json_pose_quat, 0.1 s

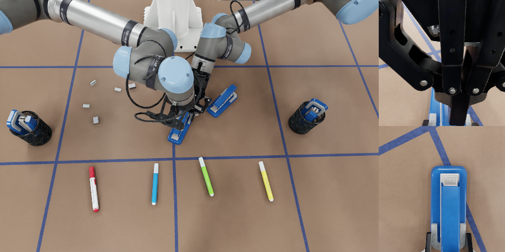R 448 31 72, -23 11 -97, -42 -91 -1, 3. L 444 34 16, 64 -31 -70, -44 -90 0, 57. Camera 852 -10 807, -42 6 -91, 5 100 5
{"right": {"position": [0.448, 0.031, 0.072], "rotation": [0.031, -0.968, 0.213, 0.126], "gripper": 0.003}, "left": {"position": [0.444, 0.034, 0.016], "rotation": [0.088, 0.900, -0.208, 0.374], "gripper": 0.057}}

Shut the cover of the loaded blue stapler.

{"right": {"position": [0.450, 0.031, 0.081], "rotation": [0.029, -0.969, 0.213, 0.122], "gripper": 0.044}, "left": {"position": [0.443, 0.036, 0.017], "gripper": 0.076}}
